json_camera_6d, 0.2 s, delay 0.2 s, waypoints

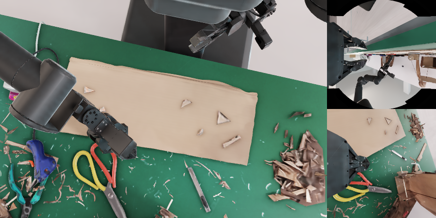R -91 123 950, 38 49 78, -66 74 -14, 0. L 89 -185 1023, -82 56 -10, -1 -19 -98, 43. Camera 983, 0 -19 -98
{"right": {"position": [-0.091, 0.123, 0.950], "rotation": [0.650, 0.461, -0.604, -0.657, 0.741, -0.142], "gripper": 0.000}, "left": {"position": [0.089, -0.185, 1.023], "rotation": [0.570, 0.806, -0.161, -0.007, -0.191, -0.982], "gripper": 0.043}}

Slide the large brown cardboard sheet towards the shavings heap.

{"right": {"position": [-0.091, 0.123, 0.950], "rotation": [0.657, 0.464, -0.594, -0.657, 0.739, -0.151], "gripper": 0.000}, "left": {"position": [0.078, -0.179, 1.031], "rotation": [0.568, 0.807, -0.162, -0.004, -0.194, -0.981], "gripper": 0.044}}
